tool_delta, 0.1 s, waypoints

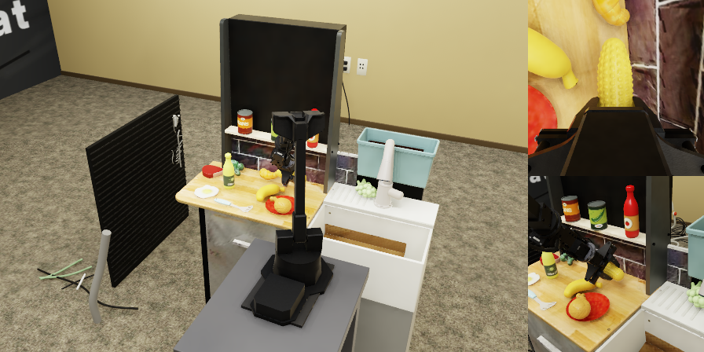R 88 718 1270, 25 77 59, 41 -64 65, 29. Camera 776, 0 49 87, 100 0 0

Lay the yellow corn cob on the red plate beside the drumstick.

R503500492499501498482
